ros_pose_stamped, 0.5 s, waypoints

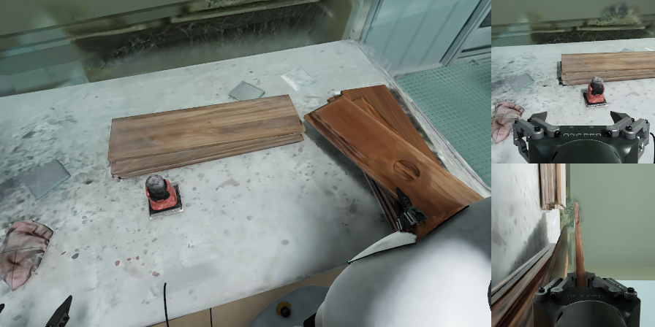R 186 -320 157, 92 -40 -4, 4 -2 100, 15. L 304 451 336, 75 -33 -58, -40 -92 1, 102. Camera 88 196 809, 49 -27 -83, -50 -87 -1
right_pose: {position: {x: 0.1862, y: -0.3196, z: 0.1571}, orientation: {x: 0.604, y: 0.396, z: 0.379, w: 0.578}}
right_gripper: {position: 0.0147}
left_pose: {position: {x: 0.3044, y: 0.4507, z: 0.3361}, orientation: {x: 0.871, y: -0.177, z: 0.448, w: 0.098}}
left_gripper: {position: 0.1018}

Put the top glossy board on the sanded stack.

right_pose: {position: {x: 0.1937, y: -0.3199, z: 0.1783}, orientation: {x: 0.592, y: 0.390, z: 0.390, w: 0.587}}
right_gripper: {position: 0.0000}
